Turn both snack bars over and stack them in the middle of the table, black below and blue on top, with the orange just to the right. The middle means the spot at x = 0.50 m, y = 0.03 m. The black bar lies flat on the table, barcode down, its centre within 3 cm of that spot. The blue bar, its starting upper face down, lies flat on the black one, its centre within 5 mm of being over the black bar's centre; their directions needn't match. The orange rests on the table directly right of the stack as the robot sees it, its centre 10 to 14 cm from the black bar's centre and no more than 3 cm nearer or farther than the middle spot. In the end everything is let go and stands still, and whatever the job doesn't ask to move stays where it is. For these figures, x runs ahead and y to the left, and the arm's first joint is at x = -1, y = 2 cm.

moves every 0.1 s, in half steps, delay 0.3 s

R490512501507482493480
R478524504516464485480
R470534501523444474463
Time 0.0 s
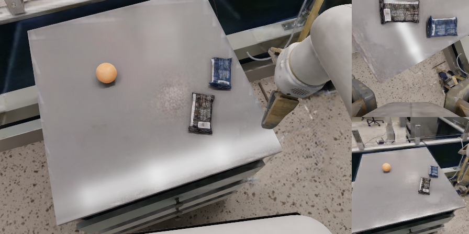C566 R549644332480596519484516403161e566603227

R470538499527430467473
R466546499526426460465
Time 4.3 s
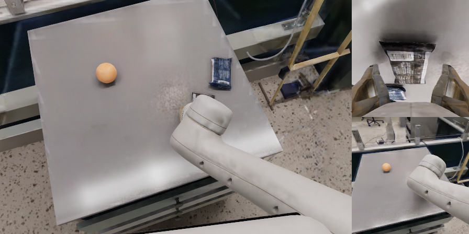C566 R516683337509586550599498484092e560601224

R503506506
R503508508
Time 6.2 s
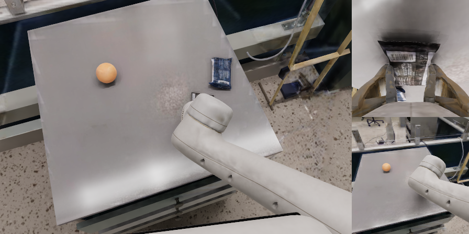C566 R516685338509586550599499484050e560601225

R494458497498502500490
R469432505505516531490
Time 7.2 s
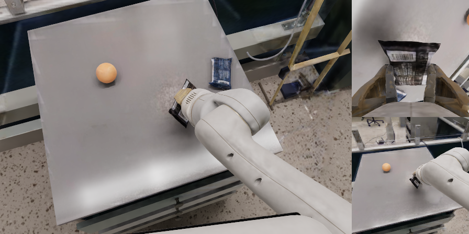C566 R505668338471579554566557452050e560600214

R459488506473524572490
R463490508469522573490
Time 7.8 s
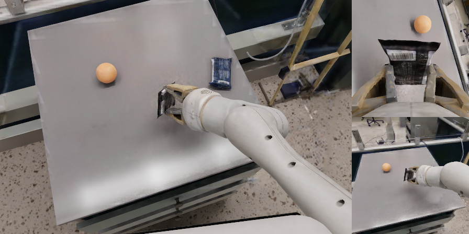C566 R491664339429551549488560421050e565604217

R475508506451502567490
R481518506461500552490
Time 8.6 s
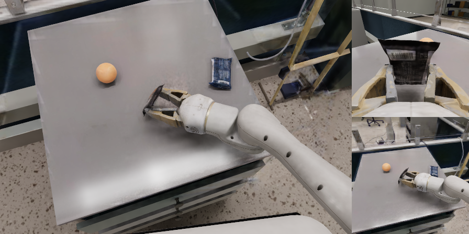C566 R482669339408516535464499407050e584623234

R498494504
R500494504
R500496502
hold
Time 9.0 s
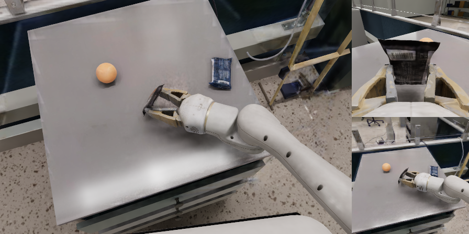C566 R482668339408516536464499407050e584623234

hold
hold
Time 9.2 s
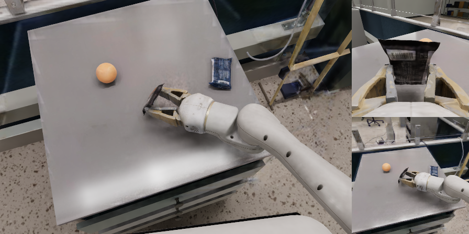C566 R482668340408516536464500407050e584623234

R498512500
R496526500
R498526498498498502514
R502516500498500502505
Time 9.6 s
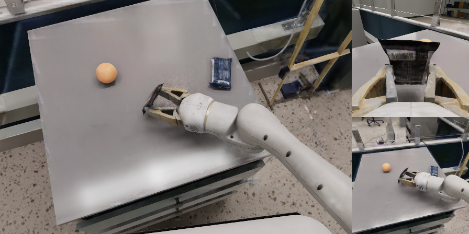C566 R482668340408516536464500407049e584623234

R513512495498500496500
R523514490497500492500
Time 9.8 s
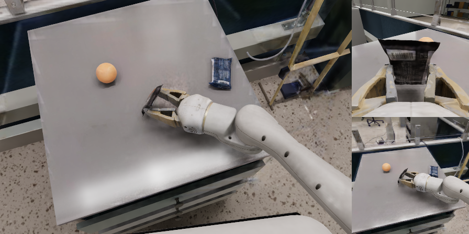C566 R481671340408516535464500407050e585624236

R533522487495500487500
R535526487495500487500
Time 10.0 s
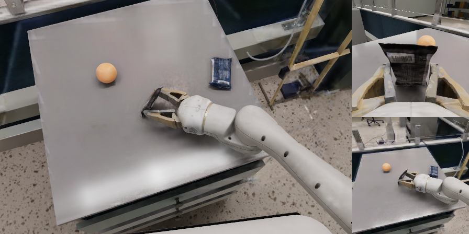C566 R482672339408517535464499407055e585624235

R535530487495500485500
R531534487493502485500
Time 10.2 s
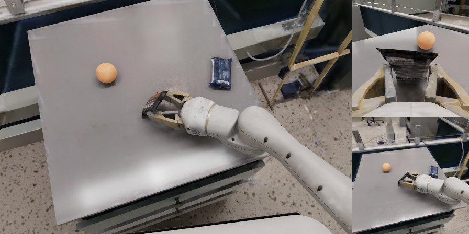C566 R485673338409521535464499407054e584622233

R525536490493502485500
R519536492495500485500
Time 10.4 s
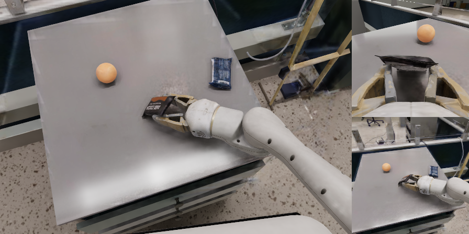C566 R488676337410526534464499407054e582620232

R521524490497498492526
R527512489498500498526
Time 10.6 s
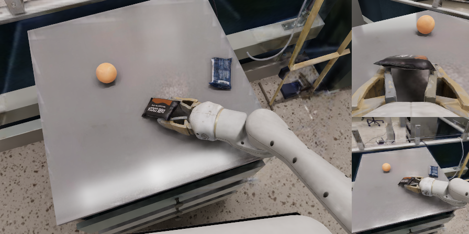C566 R491680336411531534463499407054e581618230

R537506488500502500538
R542502484500500500525
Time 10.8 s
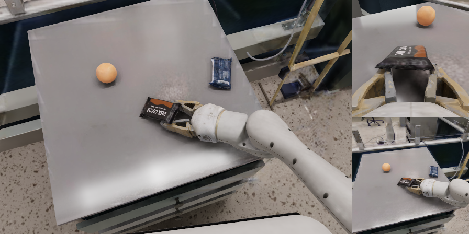C566 R492682335412534534464499407059e580617230

R542494484498500500513
R541488488
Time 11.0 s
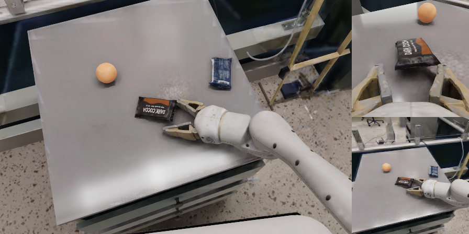C566 R496682334412534534464500407089e580617228

R533472491
R523460494
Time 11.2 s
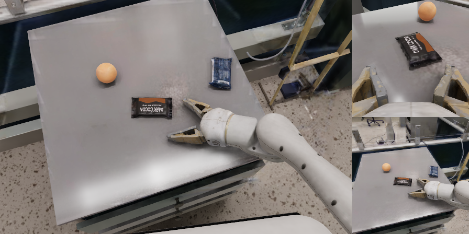C566 R499682332412534533465499406102e581617225

R512472497
R508492499
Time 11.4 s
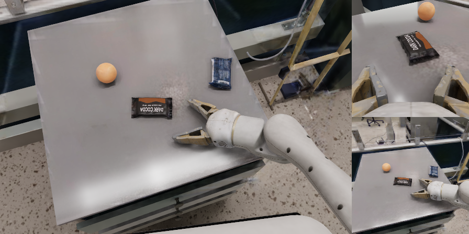C566 R502680331412535533465498406102e580616223

R506502501
R506502501
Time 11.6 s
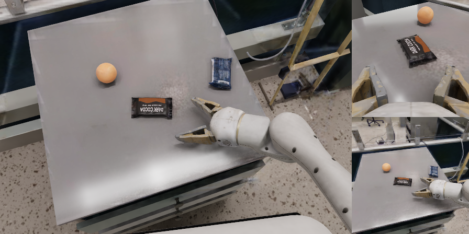C566 R503677330412535533465499406102e579615221

hold
hold
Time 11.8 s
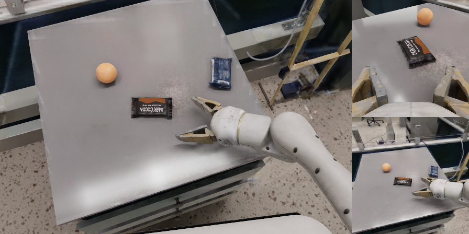C566 R504676330412535533464499407102e579614221

hold
R513484515511500489500
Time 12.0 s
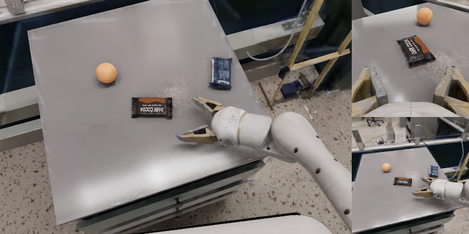C566 R504676330412535533464499407102e578614221

R523468532522498478500
R524466539540492460492
R524476539552486443492
R526480541553482435490
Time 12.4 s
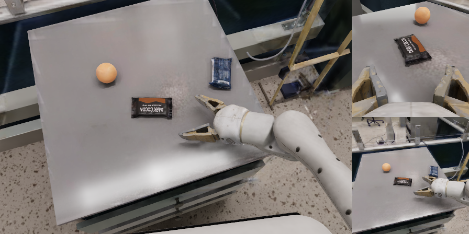C566 R506675333414538535464505407102e578613220

R526482543551478435494
R526486545547474434492
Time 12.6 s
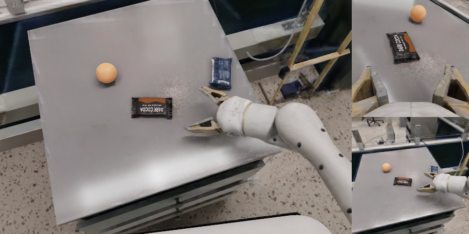C566 R510672338422549540473532409095e574610220

R525488547543472432495
R525490547537468429495
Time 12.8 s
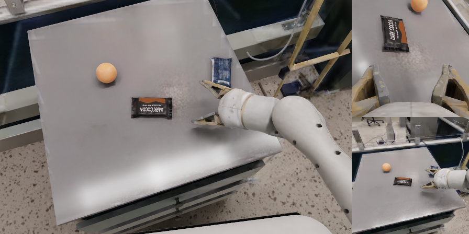C566 R514671342432559544491552415090e571607220

R526494545533464429500
R524498545527460430500
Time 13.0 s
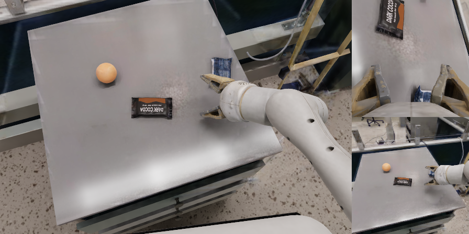C566 R517670347444567548513564425086e569606221

R524502545523460430500
R522506544519458430500
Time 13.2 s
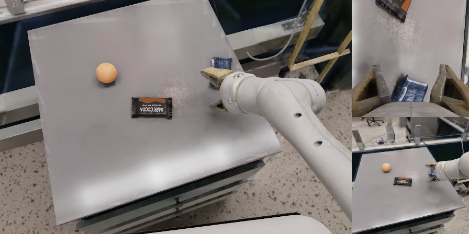C566 R521670352457575550540566436083e567605224

R522508542513456429500
R520512540507456430500
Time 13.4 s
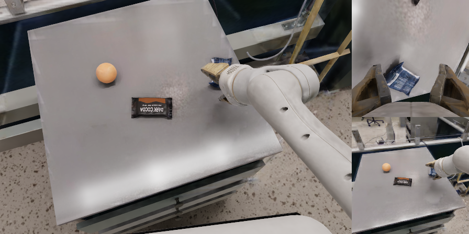C566 R525671356470580551565557449083e566604228

R518518538503454432500
R515528534499464448500
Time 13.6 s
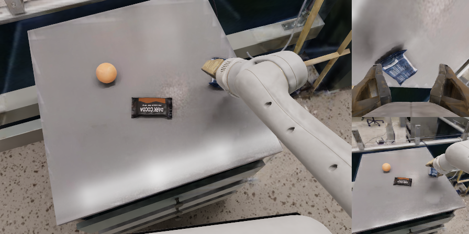C566 R528671360484584552585539463083e565604233

R513536531496474461500
R506526517496486480500
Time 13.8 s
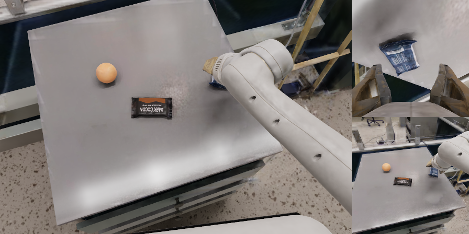C566 R531673364498586551597515479083e564605238

R495510506498496496500
R498502502
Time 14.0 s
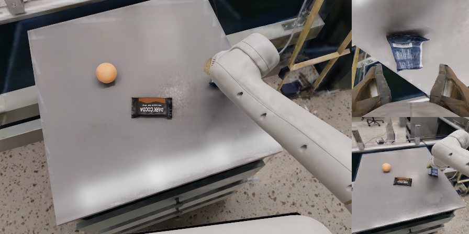C566 R533676367505586551599501488083e563605243

hold
R497516508500500500495
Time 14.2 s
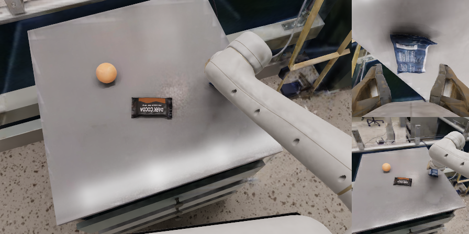C566 R533677368506586550599499490083e563606245

R497530514500500500495
R497538510
R497536506
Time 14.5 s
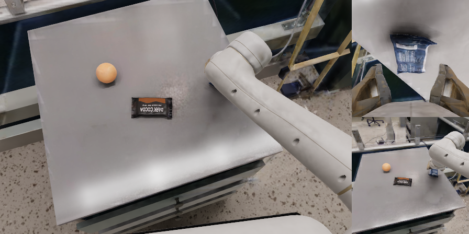C566 R533677368506586550599499490082e563606245

R498526502
R498520500
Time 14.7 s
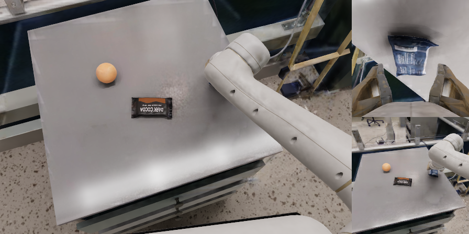C566 R533681370506586550599499489079e563606247

R498510500500500500460
R496506500500500500460
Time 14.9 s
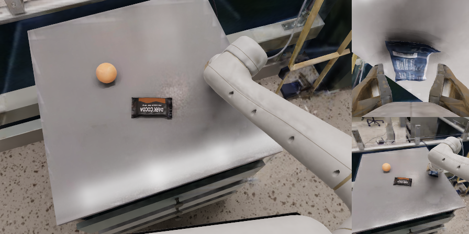C566 R533684370506586550599499489079e563607248

R496502500500498500460
R498502500500498500460
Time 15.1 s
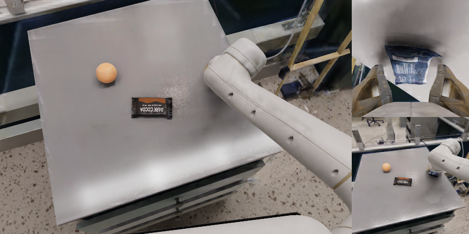C566 R533685370507586550599499489065e563607248

R498504498500500500460
R496504498500500500460
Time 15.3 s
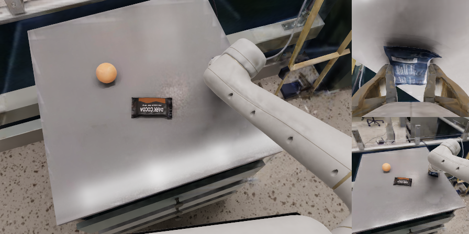C566 R533685370507586551599499489049e563607248

R494480497
R490456497
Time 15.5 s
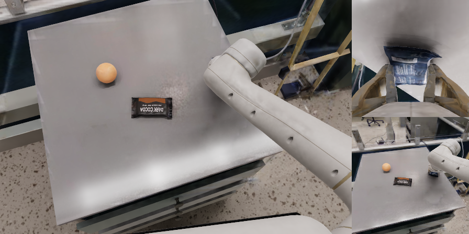C566 R533685370506586551599499489049e563607248

R478432498505518531490
R468424495508534559490
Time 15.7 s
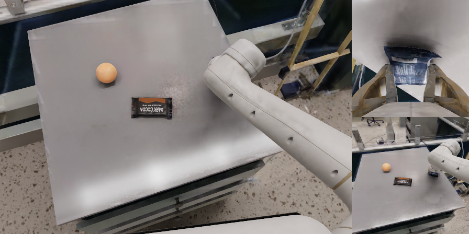C566 R533684370507586550599498489049e563607248

R479438494505540569490
R478456496501540570490
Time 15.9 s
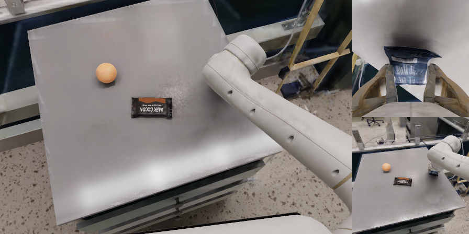C566 R529679369501587550599507485049e564606246

R479468494495540574490
R477474494491538573490
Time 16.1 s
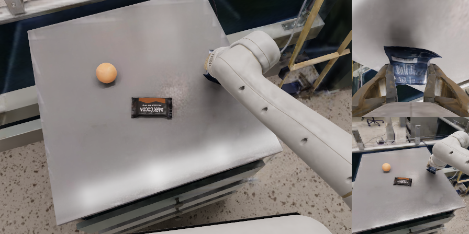C566 R526672369487584552590532471049e565606242

R479480494485536573490
R477484494478532574490
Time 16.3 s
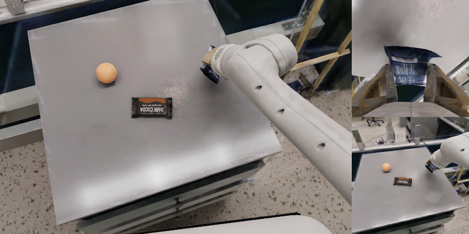C566 R524669368476581554578549462049e566606239

R478488496473530574490
R478492496471528573490
